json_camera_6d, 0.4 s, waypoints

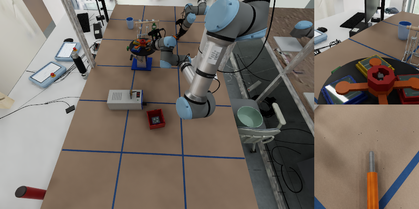R 220 -707 1700, -28 22 93, 78 -52 36, 14. L -70 -452 1239, -49 -23 84, 81 -48 34, 0. Camera 1048, 1 -55 -83
{"right": {"position": [0.220, -0.707, 1.700], "rotation": [-0.560, -0.828, 0.022, 0.778, -0.516, 0.357], "gripper": 0.014}, "left": {"position": [-0.070, -0.452, 1.239], "rotation": [-0.325, -0.844, -0.427, 0.806, -0.483, 0.341], "gripper": 0.000}}

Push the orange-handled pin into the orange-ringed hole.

{"right": {"position": [0.183, -0.681, 1.649], "rotation": [-0.834, -0.549, -0.064, 0.452, -0.744, 0.492], "gripper": 0.000}, "left": {"position": [-0.070, -0.452, 1.239], "rotation": [-0.325, -0.844, -0.428, 0.806, -0.484, 0.343], "gripper": 0.000}}
